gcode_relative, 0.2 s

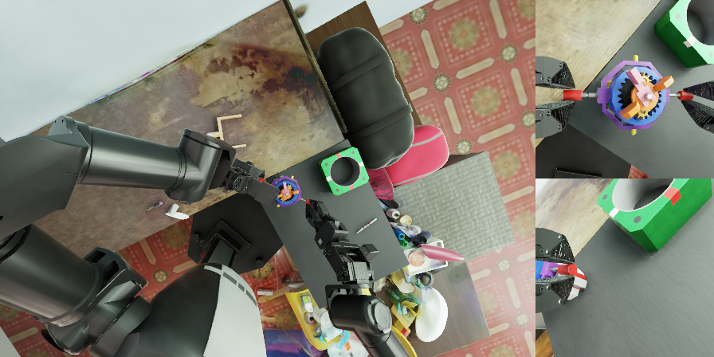R 388 -43 87, 18 54 -82, -90 -26 -36, 14. L 337 136 85, 10 -37 -92, -96 -28 1, 13. Camera 416 173 819, -8 -7 -99, 66 -75 0

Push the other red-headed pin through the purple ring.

T1 G91 G1 X0.0 Y0.0 Z0.0 A0.0 B0.0 C0.0 S0.0
T2 G91 G1 X1.0 Y-3.0 Z0.1 A0.0 B0.0 C0.0 S0.0
